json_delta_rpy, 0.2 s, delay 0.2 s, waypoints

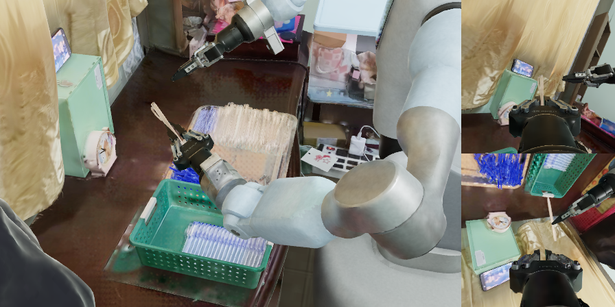R 528 84 309, 70 56 -44, -39 82 42, 13. L 522 168 240, 73 -68 4, -65 -66 38, 9. Camera 183 1083 954, 17 -76 -63, -98 -22 0

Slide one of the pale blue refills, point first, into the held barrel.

{"right": {"position": {"x": -7.1, "y": -50.7, "z": -29.1}, "rotation": {"roll": 1.3, "pitch": 11.3, "yaw": -13.6}, "grip": 0.14}, "left": {"position": {"x": 0.1, "y": -0.2, "z": 0.3}, "rotation": {"roll": -0.1, "pitch": 0.2, "yaw": 0.1}, "grip": 0.00}}
